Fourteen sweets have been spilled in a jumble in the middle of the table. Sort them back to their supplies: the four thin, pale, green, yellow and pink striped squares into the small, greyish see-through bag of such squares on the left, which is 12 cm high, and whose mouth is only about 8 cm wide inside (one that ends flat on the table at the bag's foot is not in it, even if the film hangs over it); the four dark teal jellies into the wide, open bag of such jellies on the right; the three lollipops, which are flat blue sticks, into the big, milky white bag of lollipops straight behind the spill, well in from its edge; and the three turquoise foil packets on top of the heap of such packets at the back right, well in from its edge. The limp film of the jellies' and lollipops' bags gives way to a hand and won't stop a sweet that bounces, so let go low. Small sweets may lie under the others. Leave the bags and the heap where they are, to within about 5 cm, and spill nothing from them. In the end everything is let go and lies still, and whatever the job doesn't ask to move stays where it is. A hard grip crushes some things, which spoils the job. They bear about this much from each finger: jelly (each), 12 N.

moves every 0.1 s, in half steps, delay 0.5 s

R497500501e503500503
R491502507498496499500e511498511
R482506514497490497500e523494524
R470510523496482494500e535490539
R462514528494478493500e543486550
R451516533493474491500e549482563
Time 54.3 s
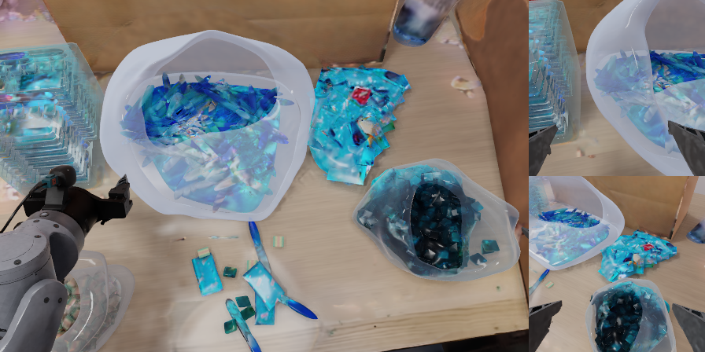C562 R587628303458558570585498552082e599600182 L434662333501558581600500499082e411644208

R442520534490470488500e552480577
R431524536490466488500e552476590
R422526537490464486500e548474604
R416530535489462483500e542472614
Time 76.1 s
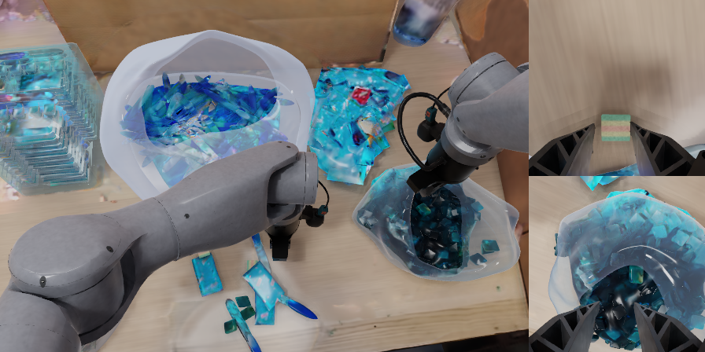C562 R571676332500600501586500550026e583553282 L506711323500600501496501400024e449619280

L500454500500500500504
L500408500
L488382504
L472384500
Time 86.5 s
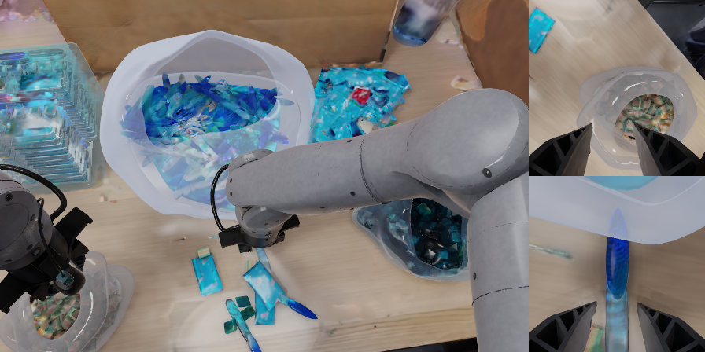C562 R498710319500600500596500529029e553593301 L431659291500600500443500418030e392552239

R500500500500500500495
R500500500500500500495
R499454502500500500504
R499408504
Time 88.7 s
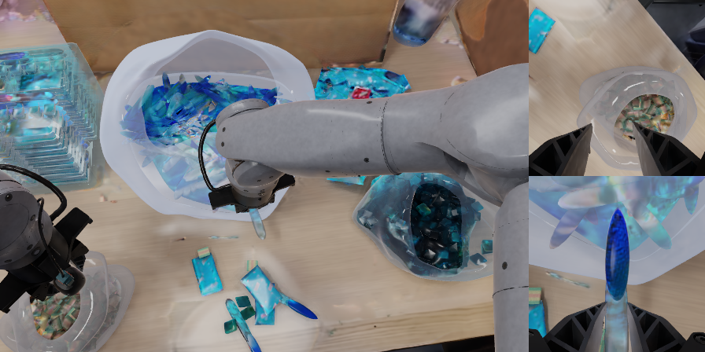C562 R495691333499600509595498531014e557584301 L431659291500600500443500418029e392552239

R476494585534470496500e471508502
R471490581532466495500e470508501
R468488573531462492500e470508499
R466486568531460490500e470510499
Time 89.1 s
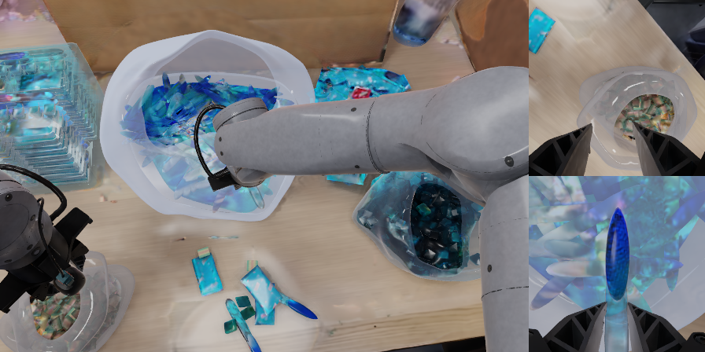C562 R492692349496595530590491542014e553586301 L431659291500600500443500418029e392552239

R461486558528458487500e470510499
R460488549527456485500e471510498
R461488541523456483500e471508498
R465492532520456480500e473508498
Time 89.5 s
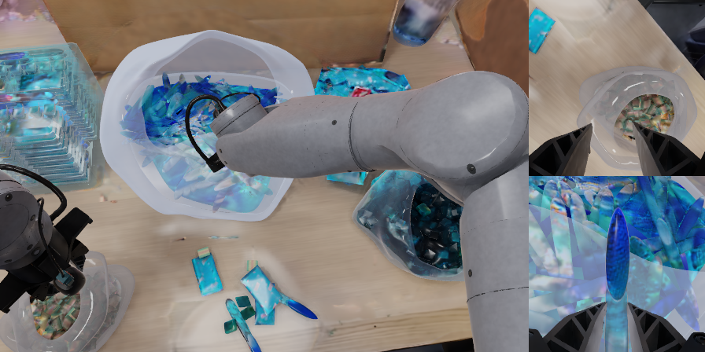C562 R487689367489586550578476558014e548587301 L431659291500600500443500418029e392552239

R469490527520458480500e474506496
R471494519517462479500e474506496
R475498514515464478500e475506497
R479500511512468479500e478508496
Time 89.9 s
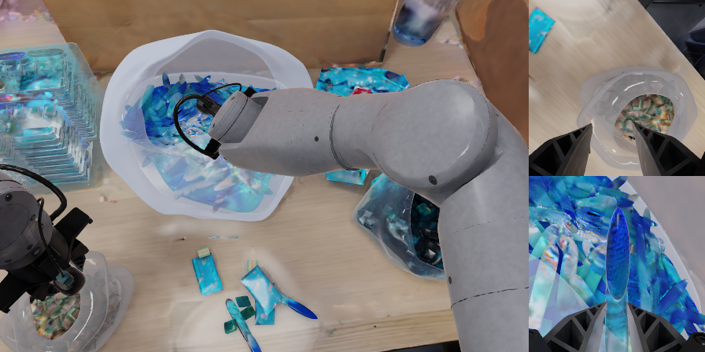C562 R480686379479576562554456572014e543589301 L431659291500600500443500418029e392552239

R485502507510472478500e480506497
R487502506510476480500e482506496
R490502505508480484500e486504497
R493502502504486489500e490504498
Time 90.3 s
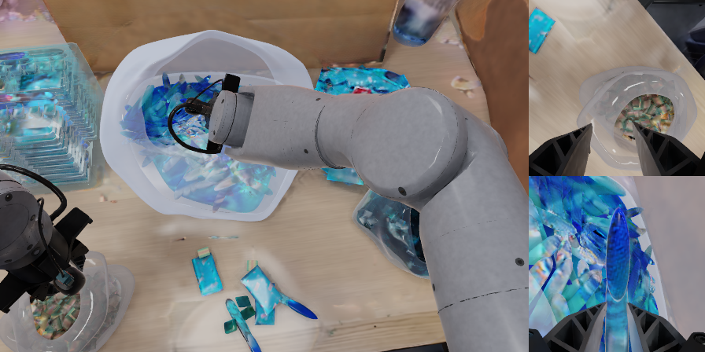C562 R474684384471571564524440577014e538590301 L431659291500600500443500418029e392552239

R496500500502492494500e494502498
Re496500499
hold
hold
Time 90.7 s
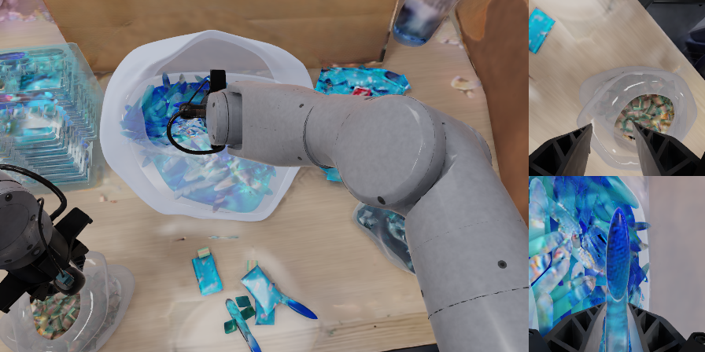C562 R472684386469570564501433574014e535591300 L431659291500600500443500418029e392552239

hold
hold
hold
hold
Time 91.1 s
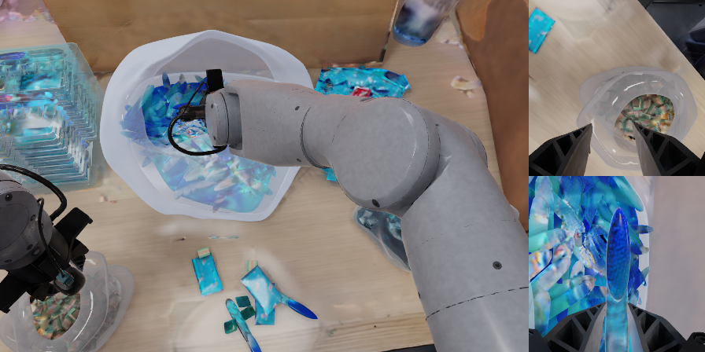C562 R472685386469571564495432573014e534592300 L431659291500600500443500418029e392552239

hold
R499512502
R500524500
R501536496
R500538496
R500538496
R500538494
R500538494
R500528496
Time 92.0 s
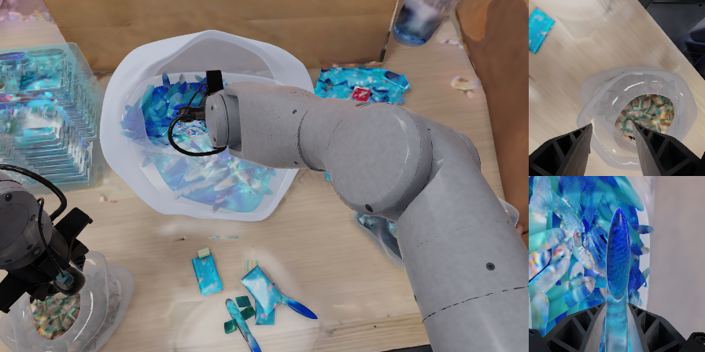C562 R471687387469570564495432573014e533594299 L431659291500600500443500418029e392552239

R500524496
R501522496
R501520496499500497516
R500514496499500497516
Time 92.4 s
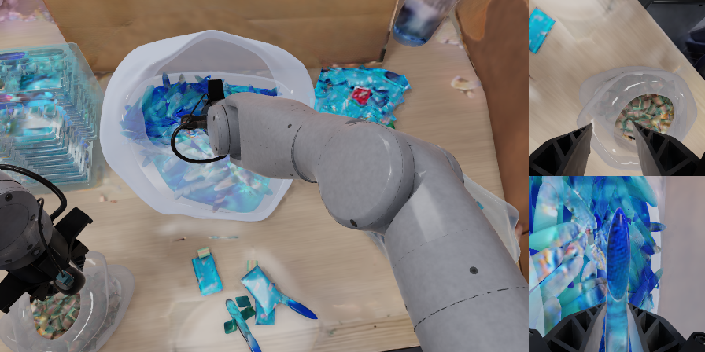C562 R471693387469570564495432573014e531600298 L431659291500600500443500418029e392552239

R500468489500500500511
R504426484
R509402471
R514404458
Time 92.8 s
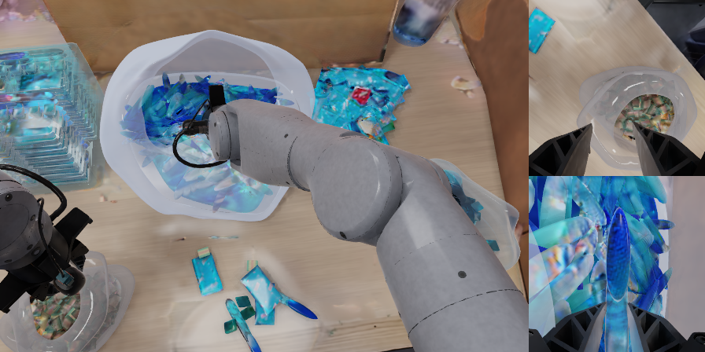C562 R471696387469570564495432573017e530602297 L431659291500600500443500418029e392552239

R513418437500498500518
R515420433500500500518
R509452459499500502511
R502478488
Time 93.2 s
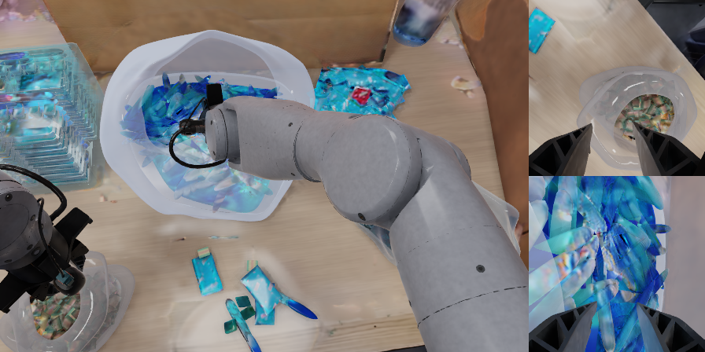C562 R471689383469571564494432573029e533594299 L431659291500600500443500418029e392552239

hold
hold
hold
hold
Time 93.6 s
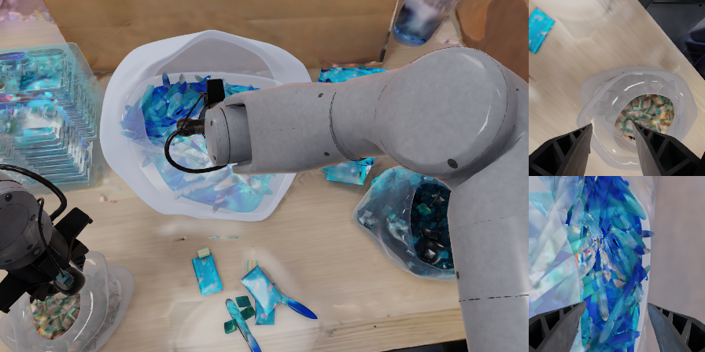C562 R474674372470571564494432573046e542577301 L431659291500600500443500418029e392552239

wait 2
R500502496e500500500
R502508490495504502500e500500500
R505516481490510505500e502502501
R508522473486516508500e502502501
R512530464481520510500e504504501
R515538454477522510500e506504500
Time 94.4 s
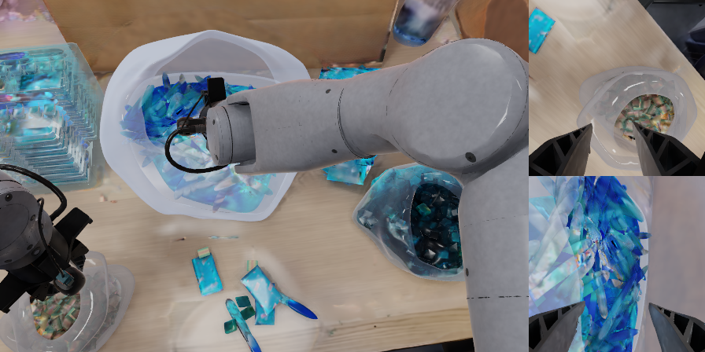C562 R474673371469570564495432573047e544575301 L431659291500600500443500418029e392552239

R519542445474526512500e506506500
R521546438472530511500e506506500
R525550428471532508500e506508500
R530550421469534508500e508508501
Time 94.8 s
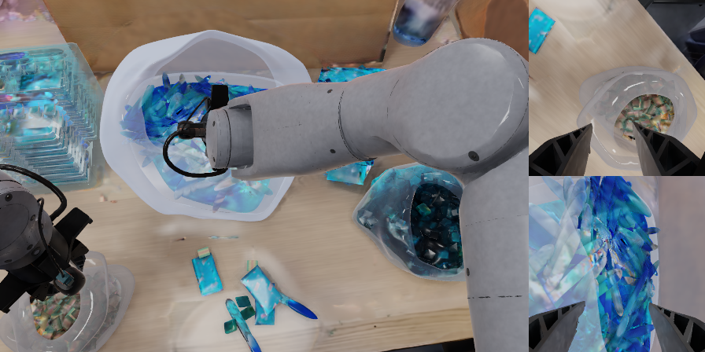C562 R475676367471574561504438578047e545575301 L431659291500600500443500418029e392552239

R531550413466536504500e508508501
R533546412467536502500e508508501
R533544406465536502500e508508501
R535540402466534500500e508506501
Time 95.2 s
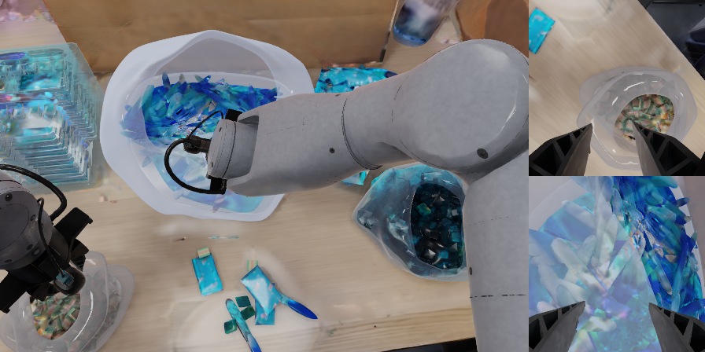C562 R479684357476582552526454585047e546576301 L431659291500600500443500418029e392552239

R534536404467532496500e506506500
R534532404468530494500e506508500
R533526408471528493500e506508500
R529518413473524492500e506506500
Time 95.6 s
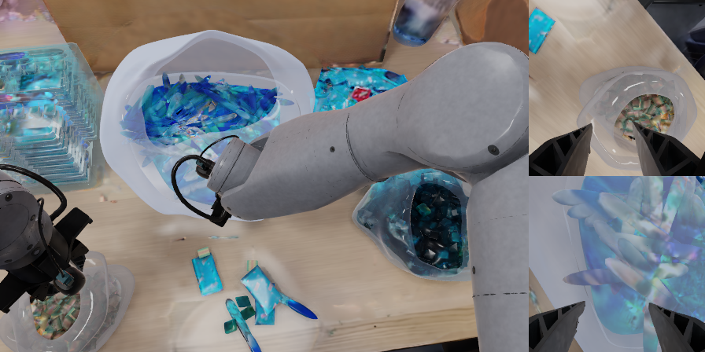C562 R485693339485592537550475583047e547577301 L431659291500600500443500418029e392552239

R523512423477520493500e504504500
R518510436481516495500e504504500
R515508454487512495500e504504501
R511504472493506497500e502504501
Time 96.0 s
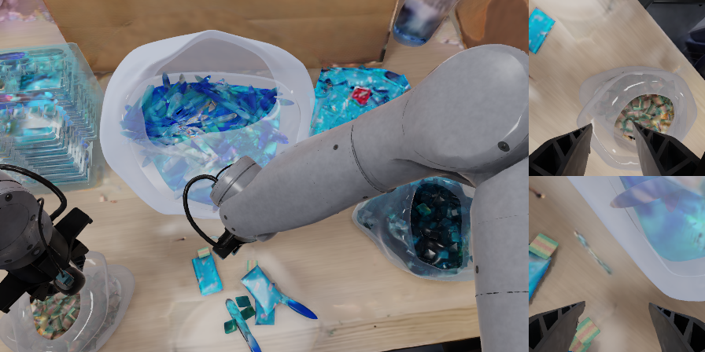C562 R492699321493598517568492573047e549578301 L431659291500600500443500418029e392552239

R503502486e502502501
R502502494
hold
hold
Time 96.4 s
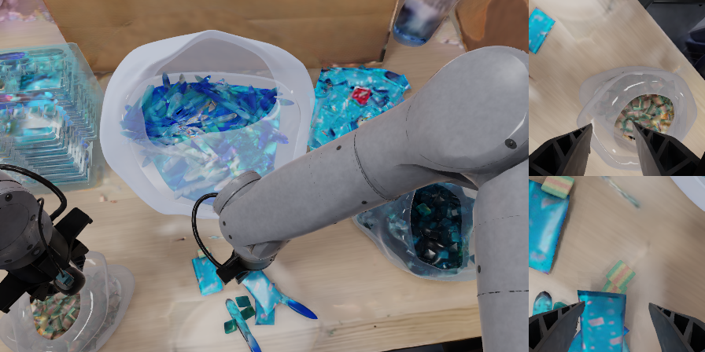C562 R496701307499600503578499563047e549578301 L431659291500600500443500418029e392552239

hold
hold
hold
hold
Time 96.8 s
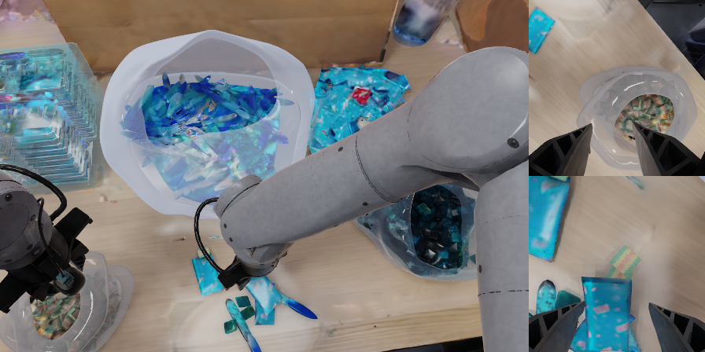C562 R497702304500600501579500562048e550579301 L431659291500600500443500418029e392552239

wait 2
R498506493
R497512486
R496518483
R497522486
R500524494
R500526500
R500518500
R500512500
R499506502500498500494
